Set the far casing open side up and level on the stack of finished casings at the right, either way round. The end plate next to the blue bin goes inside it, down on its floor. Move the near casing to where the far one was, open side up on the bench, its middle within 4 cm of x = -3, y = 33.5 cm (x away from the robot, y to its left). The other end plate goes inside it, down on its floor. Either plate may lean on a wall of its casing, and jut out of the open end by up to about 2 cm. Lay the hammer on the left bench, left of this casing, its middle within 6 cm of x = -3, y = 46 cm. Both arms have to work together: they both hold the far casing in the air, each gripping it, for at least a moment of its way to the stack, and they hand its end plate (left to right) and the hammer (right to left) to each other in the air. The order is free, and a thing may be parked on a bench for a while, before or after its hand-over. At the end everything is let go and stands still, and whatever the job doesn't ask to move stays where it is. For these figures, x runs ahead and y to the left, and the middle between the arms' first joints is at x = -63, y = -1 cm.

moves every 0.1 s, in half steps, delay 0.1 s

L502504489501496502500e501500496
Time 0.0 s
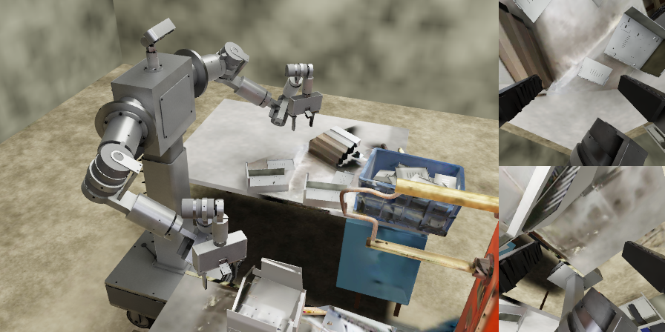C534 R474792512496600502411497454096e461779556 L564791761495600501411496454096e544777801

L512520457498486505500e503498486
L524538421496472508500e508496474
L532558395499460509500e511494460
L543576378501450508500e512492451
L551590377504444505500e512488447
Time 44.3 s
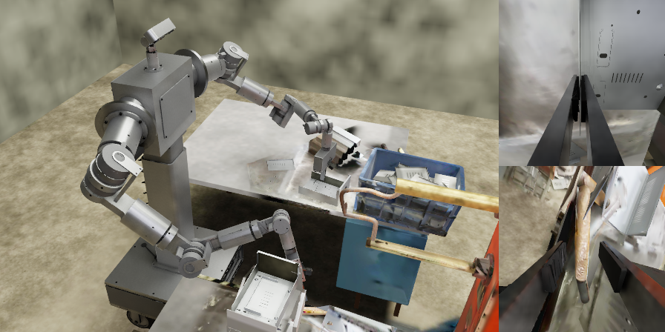C534 R548838532528586458500456410039e451790544 L589842720500600500447500415002e550771790

R503518490503502501500 L499510503
R507522489 L500508500
R508522487 L500510500
R508522487 L500510500
R506522487500502500491 L500510500
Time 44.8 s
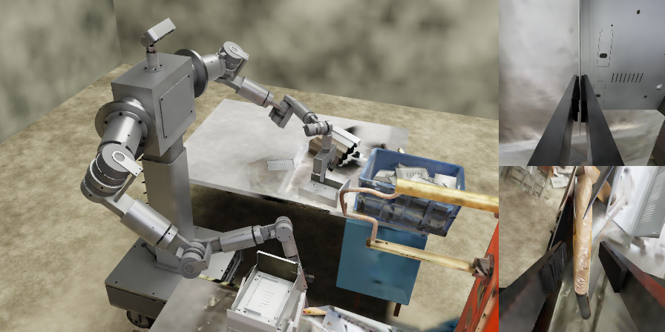C534 R549843529527587458500457410039e451790543 L589844721500600500447500415002e549772790

R506522487500502500491 L500510500
R505518492 L498506501
R502512495
R501506497500500500469 L500502500501500502533
R501502497500500500469 L500502500501500502533
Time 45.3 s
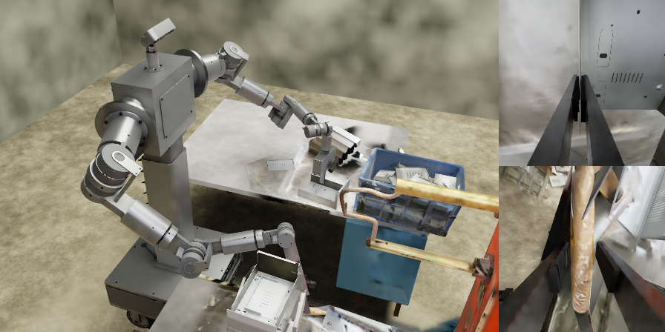C534 R550847527527587458499457410029e452789543 L589846721500600500447500415011e549772790

R499500498500500500474 L500500500500500500514
R500500500500500500474
R500500500500500500474
hold
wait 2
R501490504 L500500500500500500517
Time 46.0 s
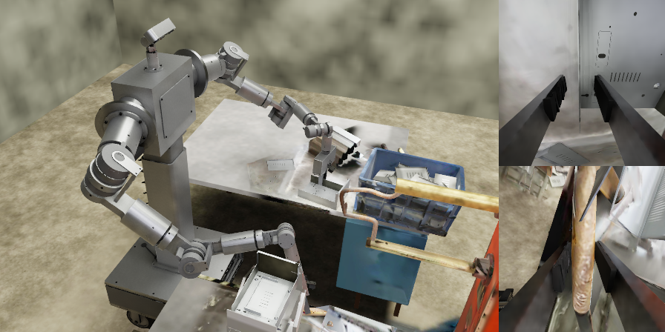C534 R551848527527587458498457410027e452789543 L589846721499600500447500415035e549772790

R503478509 L500500500500500500517
R506474511 L500500500500500500505
R506474511
R505474513
R505476513
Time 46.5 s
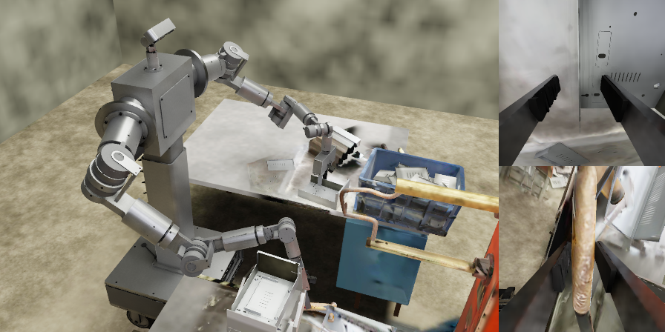C534 R551842529526587458499457410027e453788544 L589846721499600500447500415051e549772790

R505486507
R504486505
R503482508
R503482508
R505484507 L500498500
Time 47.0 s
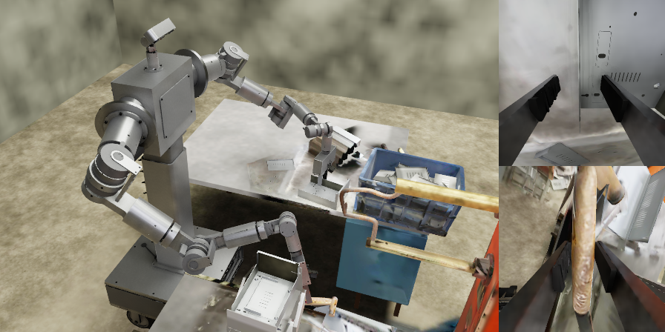C534 R552838531526587458499457410027e455787545 L589846721499600500447500415051e549772790

R505486507
R503486508 L500496500
R502488506
R505482507 L502486499
R503476509 L500476500
